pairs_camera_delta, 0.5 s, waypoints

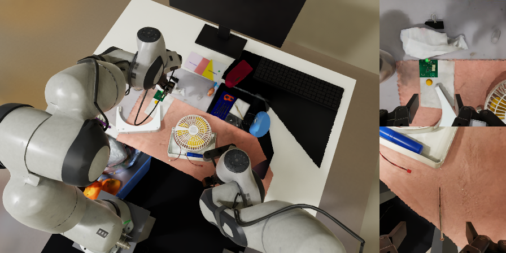R 123 212 1026, 0 33 94, 96 -28 10, 88. L -124 -154 1082, 0 33 94, 89 43 -15, 57. Camera 1102, 0 -33 -94

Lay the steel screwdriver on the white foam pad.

R: position x=+6 y=+12 z=+26 rotation rx=+0.1 ry=-0.4 rz=-1.0 grip=-58 | L: position x=+1 y=-2 z=+3 rotation rx=+0.0 ry=+0.0 rz=+0.1 grip=+1
